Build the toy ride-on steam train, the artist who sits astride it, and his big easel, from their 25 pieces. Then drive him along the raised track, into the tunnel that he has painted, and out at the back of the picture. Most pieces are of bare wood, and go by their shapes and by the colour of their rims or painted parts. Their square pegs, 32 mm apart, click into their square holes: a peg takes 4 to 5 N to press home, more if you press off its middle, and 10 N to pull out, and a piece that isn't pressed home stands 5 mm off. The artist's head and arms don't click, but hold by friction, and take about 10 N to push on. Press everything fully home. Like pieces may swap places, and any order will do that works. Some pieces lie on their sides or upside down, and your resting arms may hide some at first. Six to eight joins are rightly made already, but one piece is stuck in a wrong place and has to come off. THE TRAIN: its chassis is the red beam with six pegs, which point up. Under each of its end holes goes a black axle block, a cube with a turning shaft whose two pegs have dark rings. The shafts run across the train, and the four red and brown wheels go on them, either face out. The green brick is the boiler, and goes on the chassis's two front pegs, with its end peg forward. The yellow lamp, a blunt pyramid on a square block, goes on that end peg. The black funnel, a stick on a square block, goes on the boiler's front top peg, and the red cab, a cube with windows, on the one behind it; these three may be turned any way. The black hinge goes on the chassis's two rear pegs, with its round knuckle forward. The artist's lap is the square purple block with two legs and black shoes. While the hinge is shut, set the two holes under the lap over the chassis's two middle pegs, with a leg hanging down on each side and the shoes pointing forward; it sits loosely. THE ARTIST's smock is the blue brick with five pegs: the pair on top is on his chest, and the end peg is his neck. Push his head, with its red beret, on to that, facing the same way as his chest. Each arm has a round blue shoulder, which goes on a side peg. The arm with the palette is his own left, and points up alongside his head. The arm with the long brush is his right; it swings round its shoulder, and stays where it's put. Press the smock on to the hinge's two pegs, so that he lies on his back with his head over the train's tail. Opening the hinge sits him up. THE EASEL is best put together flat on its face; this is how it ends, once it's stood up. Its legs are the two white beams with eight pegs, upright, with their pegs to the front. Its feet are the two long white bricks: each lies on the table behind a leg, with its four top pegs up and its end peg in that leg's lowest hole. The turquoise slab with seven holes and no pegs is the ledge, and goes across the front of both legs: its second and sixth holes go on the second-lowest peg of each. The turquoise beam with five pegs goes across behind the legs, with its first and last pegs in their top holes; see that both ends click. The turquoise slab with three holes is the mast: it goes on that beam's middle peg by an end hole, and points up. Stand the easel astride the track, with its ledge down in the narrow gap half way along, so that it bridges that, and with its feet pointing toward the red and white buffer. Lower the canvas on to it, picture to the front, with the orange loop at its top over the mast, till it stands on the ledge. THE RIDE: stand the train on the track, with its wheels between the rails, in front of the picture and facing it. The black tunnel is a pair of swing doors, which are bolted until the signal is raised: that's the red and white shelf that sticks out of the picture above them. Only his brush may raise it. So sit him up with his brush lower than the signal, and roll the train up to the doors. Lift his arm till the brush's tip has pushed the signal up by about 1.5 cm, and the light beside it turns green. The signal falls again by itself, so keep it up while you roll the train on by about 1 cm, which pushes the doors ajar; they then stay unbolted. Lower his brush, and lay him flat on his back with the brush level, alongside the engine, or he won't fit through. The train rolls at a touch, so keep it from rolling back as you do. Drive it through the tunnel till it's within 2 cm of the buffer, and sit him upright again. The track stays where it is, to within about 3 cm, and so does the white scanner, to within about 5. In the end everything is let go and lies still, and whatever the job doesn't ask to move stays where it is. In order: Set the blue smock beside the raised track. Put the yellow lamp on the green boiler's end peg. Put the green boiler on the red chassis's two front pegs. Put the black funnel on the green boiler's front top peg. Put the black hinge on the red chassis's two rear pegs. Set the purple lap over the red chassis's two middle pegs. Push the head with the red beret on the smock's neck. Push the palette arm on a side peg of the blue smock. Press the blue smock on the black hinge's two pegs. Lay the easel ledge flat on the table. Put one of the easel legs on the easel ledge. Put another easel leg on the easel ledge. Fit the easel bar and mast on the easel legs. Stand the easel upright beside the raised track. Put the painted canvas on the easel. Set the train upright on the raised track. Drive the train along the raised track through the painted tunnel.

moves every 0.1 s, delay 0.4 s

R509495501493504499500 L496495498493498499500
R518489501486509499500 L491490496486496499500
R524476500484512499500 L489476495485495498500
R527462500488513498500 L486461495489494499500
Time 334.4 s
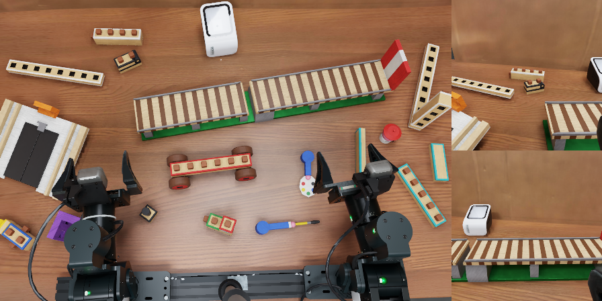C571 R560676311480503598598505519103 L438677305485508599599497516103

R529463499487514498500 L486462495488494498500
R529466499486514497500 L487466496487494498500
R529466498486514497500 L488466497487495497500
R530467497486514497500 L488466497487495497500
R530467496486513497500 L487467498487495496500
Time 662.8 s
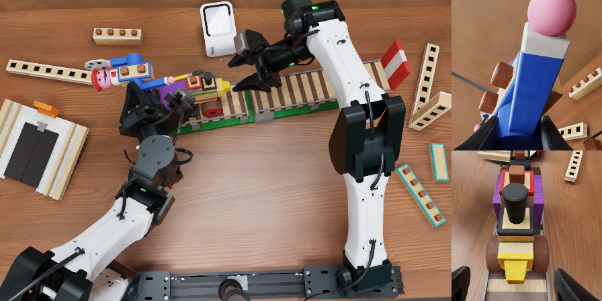C571 R504683353415550483481501598056 L457665337463501593548586519029

R500497499 L493527492496495501490
R500497499 L493525491496495500490
R499497500 L493526491496496501490
R499496500 L493524491496496500490
R499496500 L493522491496496501490
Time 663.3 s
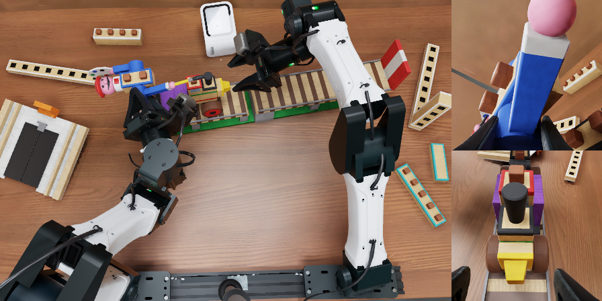C571 R504684353415550483481501598056 L457671338461501592548585519029

R500496500 L493519491496496500490
R499496500 L493517491497496500490
R499496500 L493516491497496500490
R499496500 L493517491496496501490
R499496500 L492517490496496501490
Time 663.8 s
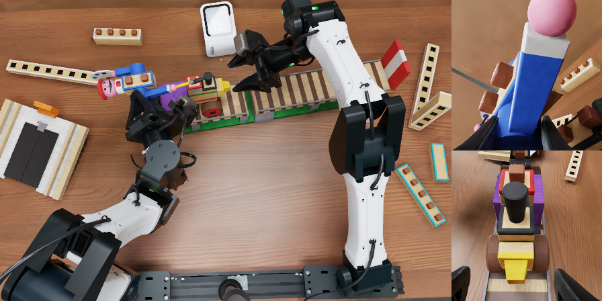C571 R504684353415550483481501598056 L457674338461502592548586519029

R500496500 L492517490496496501490
R500496500 L492517490496496501490
R500496500 L493516491496496501490
R500496500 L493516491497496501490
R499497500 L494512493498496500490
R499496500 L495511494498497500490
R499496500 L495510494498497500490
R500496500 L495510494498497500490
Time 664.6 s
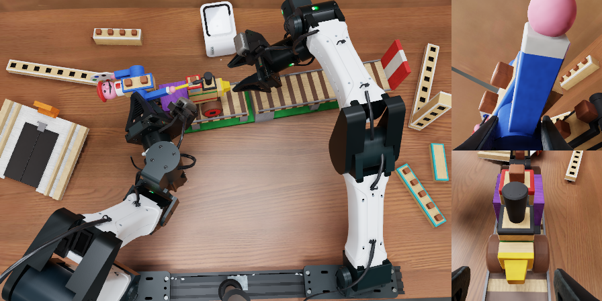C571 R504684353415550483481501598056 L456675337460502592548586518029

R500497500 L495510494498497500490
R499496500 L496510494498498500490
R499496500 L496510494498498500490
R499496500 L496510494498498500490
R499496500 L496510494498498500490
R500496500 L496510494498498500490
R500496500 L497507496
R500497500 L497506496
R499497500 L497506496
R500496500 L497506496
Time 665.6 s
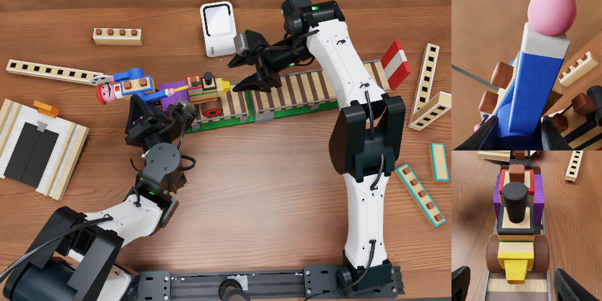C571 R504684353415550483481501598056 L456677336459503591547586518029

R500497500 L497505497
R500497500 L497506496
R500496500 L497506496499498500490
R499497499 L497507496498497500490
R500497500 L497507496498497500490
R500497499 L498504498499498500490
R500497499 L499502500
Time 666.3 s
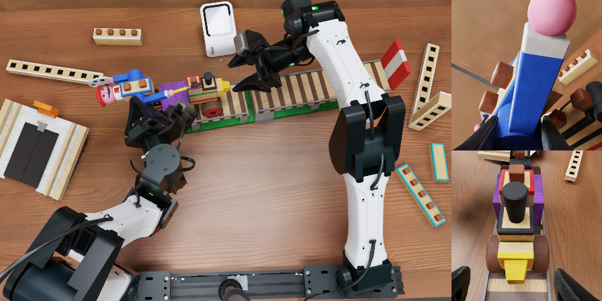C571 R504684353415550483481501598056 L456677336459504591547586518029

R500497499 L499502500
R500497499 L499502500
R500497499
R500497499
R500497499
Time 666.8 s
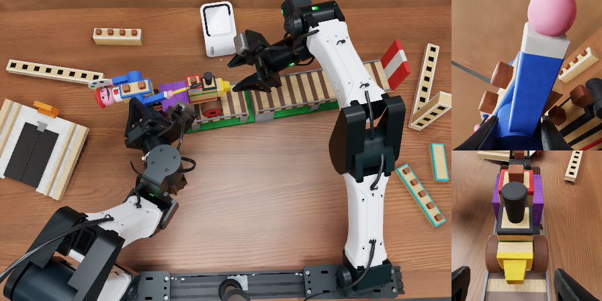C571 R504684353415550483481501598056 L455678335458504591547586518029

R500497499
R500497499
R500497499
hold
hold
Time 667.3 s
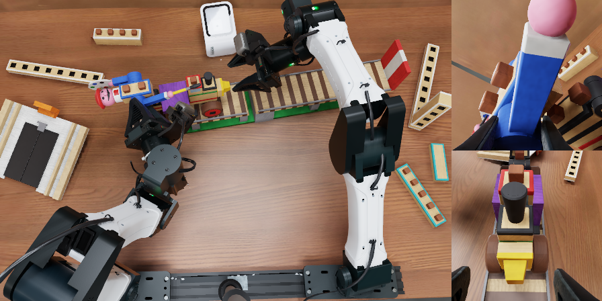C571 R504683353415550483481501598056 L455678335457504590547586518029

hold
hold
R490506498
R480511496
R482509495
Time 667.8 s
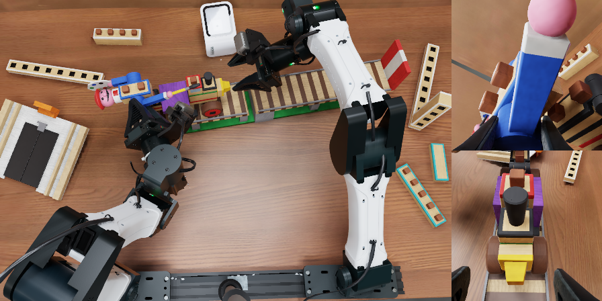C571 R504683353415550484481500598056 L455678335457505590547586518029

R482508493497500499500
R484507497
R485507497
R488505496
R490505497
R491504499
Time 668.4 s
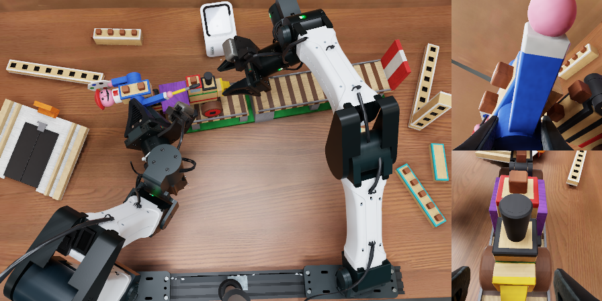C571 R497686352415550484480497598056 L455678335457505590547587518029

R491504498
R491504497
R491504498
R491504499
R492504499
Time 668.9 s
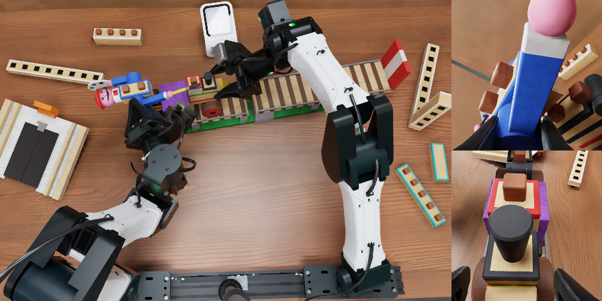C571 R493689351415550484480499598056 L455678335457505590547586518029

R495503499
R497502499
hold
hold
hold
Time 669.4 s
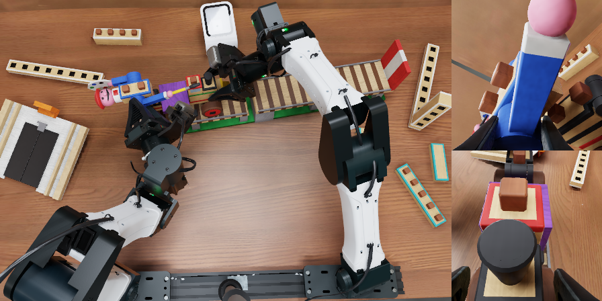C571 R490690350415550484480499598056 L455678335457505590547586518029

R498500500500500500495
R499500500500500500495
R499500500500500500490
R499500500500500500490
R499500500500500500490
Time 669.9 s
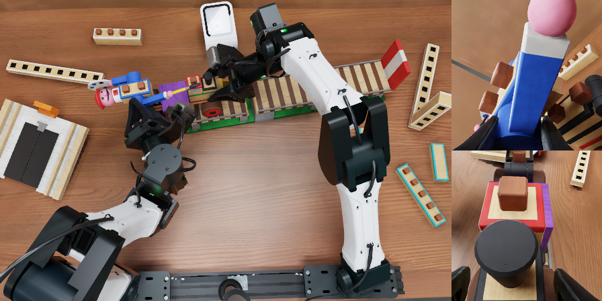C571 R490691350415550484481500598055 L455678335457505590547586518029

R499500500500500500490
R499500500500500500490
R500500500500500500490
R500500500500500500490
R500500499499500500490
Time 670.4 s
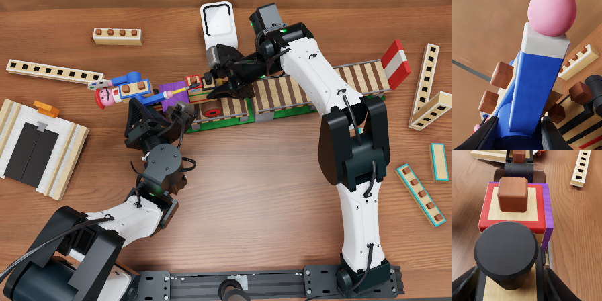C571 R490691350415550484481500598037 L455678335457505590547586518029

R500500499499500500495
R500500499500500501495
R500500499500500501495
R500500499499500500505
hold
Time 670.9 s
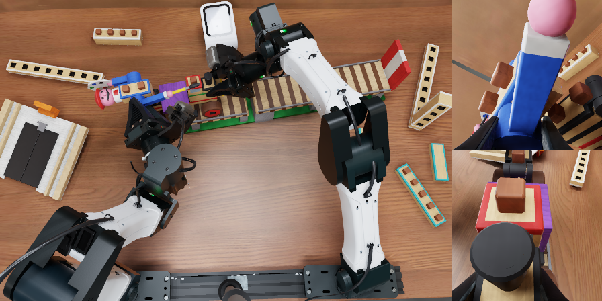C571 R490691350415550484481499598031 L455678335457505590547586518029

hold
L502507501501501500490
L503512502
L502514502
L501512500
L500509499
